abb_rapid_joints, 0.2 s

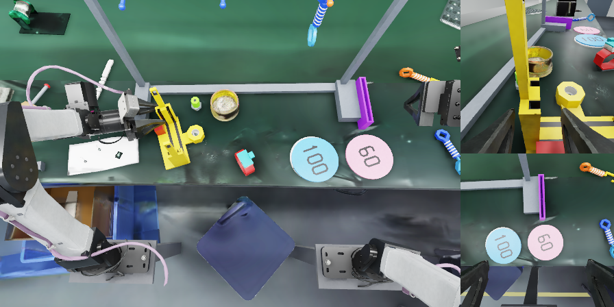R joints -13 76 90 -78 -7 -11, 281 -351 294, 45 3 -89, 0 -100 -3, 90. L joints 10 115 51 -2 74 64, 364 214 74, 29 -93 -24, -95 -30 2, 43. Camera 55 3 715, 30 2 -95, 2 -100 -2
T_ROB_R: MoveAbsJ [-12.8,75.7,89.9,-78.2,-7.1,-10.6], vmax, fine, tool0;
T_ROB_R: g_MoveTo 89.6;
T_ROB_L: MoveAbsJ [10.5,115.0,50.7,-2.0,74.4,64.3], vmax, fine, tool0;
T_ROB_L: g_MoveTo 42.8;

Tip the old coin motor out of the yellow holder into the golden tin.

T_ROB_L: MoveAbsJ [9.0,115.3,49.4,6.0,72.2,58.7], vmax, fine, tool0;
T_ROB_L: g_MoveTo 43.9;
